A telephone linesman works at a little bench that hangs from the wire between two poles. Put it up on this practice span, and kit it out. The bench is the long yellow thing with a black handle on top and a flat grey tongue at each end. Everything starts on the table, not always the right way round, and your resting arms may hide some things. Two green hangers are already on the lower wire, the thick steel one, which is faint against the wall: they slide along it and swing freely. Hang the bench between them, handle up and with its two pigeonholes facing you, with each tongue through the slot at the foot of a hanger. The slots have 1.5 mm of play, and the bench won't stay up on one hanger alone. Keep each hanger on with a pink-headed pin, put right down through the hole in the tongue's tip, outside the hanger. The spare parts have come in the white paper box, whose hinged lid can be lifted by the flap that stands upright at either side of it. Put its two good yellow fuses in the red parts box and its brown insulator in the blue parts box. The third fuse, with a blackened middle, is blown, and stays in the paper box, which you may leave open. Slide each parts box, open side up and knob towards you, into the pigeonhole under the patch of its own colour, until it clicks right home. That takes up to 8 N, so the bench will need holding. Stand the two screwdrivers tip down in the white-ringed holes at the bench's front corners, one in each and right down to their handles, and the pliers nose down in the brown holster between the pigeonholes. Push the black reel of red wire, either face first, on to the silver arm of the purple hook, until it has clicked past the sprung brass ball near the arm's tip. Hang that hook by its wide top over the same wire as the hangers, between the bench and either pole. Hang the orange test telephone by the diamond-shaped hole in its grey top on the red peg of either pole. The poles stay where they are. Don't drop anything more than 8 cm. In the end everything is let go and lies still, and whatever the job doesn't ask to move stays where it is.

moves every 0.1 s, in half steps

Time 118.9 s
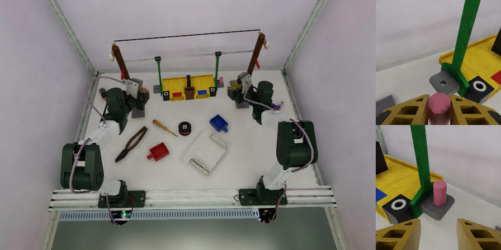C560 R544688411434523571573500568030 L449684402548524584587493452017

L502442510519500495490
L502444510517500496490
L502446510518500497490
L502446510518500497490
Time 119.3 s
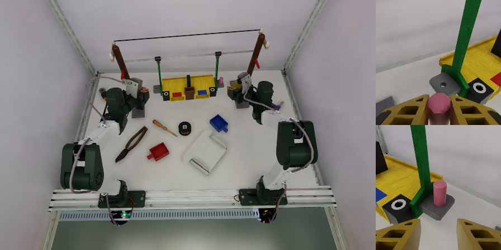C560 R544688411434523571573500568030 L449683402548523584587493452017

L502446508518502497490
L504446507518502497490
L502446508516502498490
L502448510516500498490
L502446510516500498490
L502446510516500498490
L502448508516502498490
L502446508516502498490
L502446508516502498490
L502448510516500498490
L502448510516500498490
L502448510516500498490
L502446508516502498490
L502446508516502498490
L502452508516500498490
L501458506514500498490
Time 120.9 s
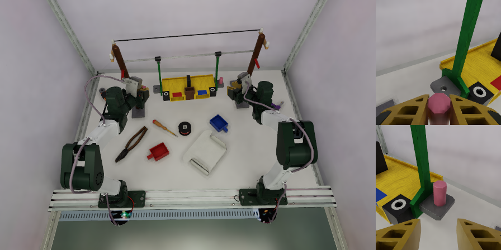C560 R544688411434523571573500568030 L449681402548522585587493452017

L501460504514500498490
L503462503512502499490
L503462503512502497490
L503462503512502497490
L501462504512500499490
L501462504512500499490
L501462504512500499490
L503462503512500499490
L519478524506502499490
L534494545498502500490
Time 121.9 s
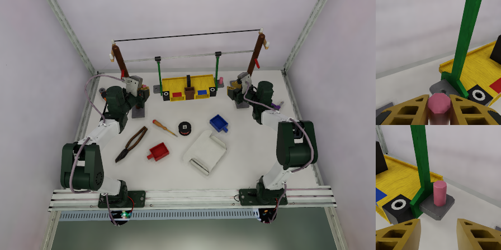C560 R544688411434523571573500568030 L450680404549521585587494451017

L544498561
L542506559
L525504541494496501490
L516500531
